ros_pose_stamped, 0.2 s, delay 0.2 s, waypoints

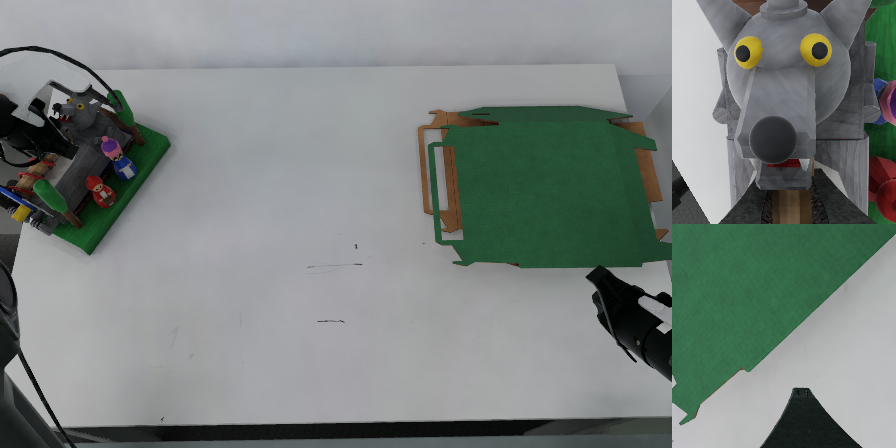R 219 -303 177, 63 9 -77, -54 -67 -51, 0. L 466 406 131, 32 -8 -94, -47 -88 -8, 18. Camera 4 -3 850, 42 1 -91, 0 -100 -1
right_pose: {position: {x: 0.2193, y: -0.3030, z: 0.1772}, orientation: {x: -0.868, y: 0.365, z: -0.289, w: 0.171}}
right_gripper: {position: 0.0000}
left_pose: {position: {x: 0.4659, y: 0.4059, z: 0.1311}, orientation: {x: 0.954, y: -0.249, z: 0.167, w: 0.001}}
left_gripper: {position: 0.0183}

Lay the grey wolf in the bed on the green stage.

right_pose: {position: {x: 0.2270, y: -0.2982, z: 0.1731}, orientation: {x: -0.867, y: 0.366, z: -0.282, w: 0.185}}
left_pose: {position: {x: 0.4735, y: 0.4245, z: 0.1578}, orientation: {x: 0.951, y: -0.234, z: 0.199, w: -0.029}}
left_gripper: {position: 0.0000}
